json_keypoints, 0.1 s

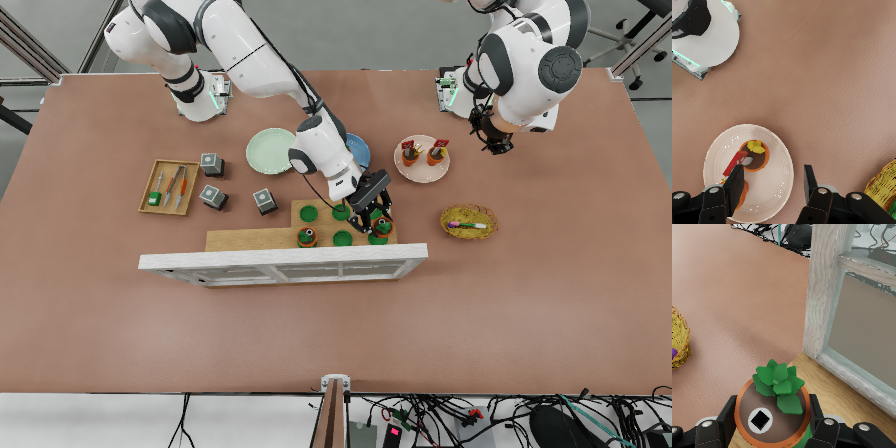R 556 144 151, 51 55 -66, 73 -69 0, 60. L 328 420 242, -29 11 -95, 83 53 -19, 54. Camera 823 26 935, -33 -2 -94, 0 100 -2
{"right": {"points": [494.1, 78.9, 230.0, 526.4, 172.0, 150.7, 584.9, 117.0, 150.6]}, "left": {"points": [362.8, 405.9, 355.8, 358.1, 439.1, 234.9, 297.0, 399.9, 249.0]}}

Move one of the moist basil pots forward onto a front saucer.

{"right": {"points": [456.2, 69.6, 237.5, 486.2, 159.7, 157.1, 537.4, 118.6, 157.0]}, "left": {"points": [362.8, 405.8, 355.9, 358.2, 439.1, 234.9, 297.0, 399.8, 249.1]}}
